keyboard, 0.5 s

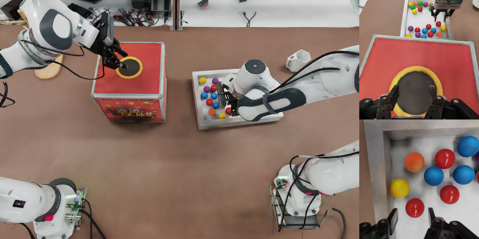R 271 952 457, 0 100 2, -10 -2 100, 50. L -207 699 543, 57 82 6, 11 0 -99, 52. Camera 1027, 2 92 38, 100 -2 0

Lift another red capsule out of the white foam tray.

R> f7 x1 L> r1 w1 e1
